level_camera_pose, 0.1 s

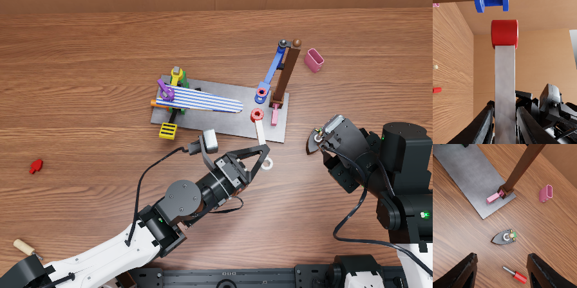R 234 676 231, -24 72 65, 71 -33 62, 46. L 87 660 211, 79 -3 61, 1 -100 -6, 20. Camera 912, 0 95 33, 100 0 0
R559669308476572565571467562046 L522665303579497561501400494020

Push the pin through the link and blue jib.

R565669310485575564585476547046 L522667307576499565501400498000
